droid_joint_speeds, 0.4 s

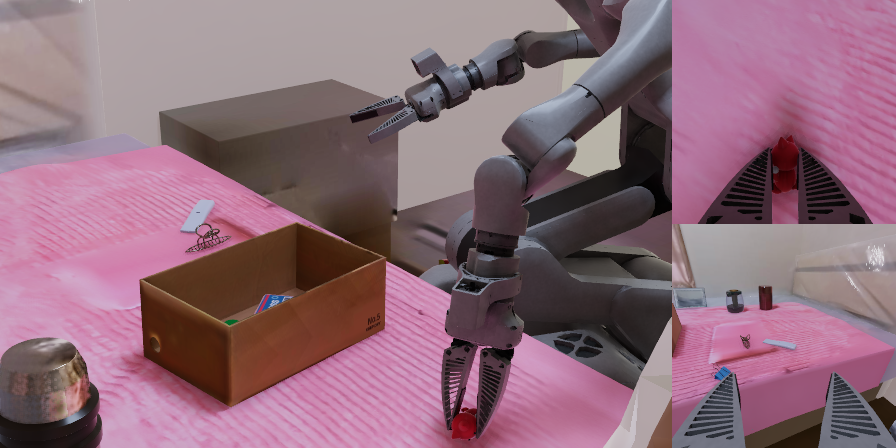R joints -127 3 9 -163 4 -17 5, 341 -272 162, 93 -3 -37, -2 -100 3, 119. L joints -69 73 155 -73 -150 31 34, 486 627 23, 21 21 -96, 71 -70 0, 33. Camera 1016 1764 833, -27 -88 -38, -96 29 0

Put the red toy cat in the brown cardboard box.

[0.00, 0.00, 0.00, 0.00, 0.00, 0.00, 0.00, 0.01, -0.08, 0.03, 0.01, -0.02, 0.01, 0.05, 0.05, 1.00]
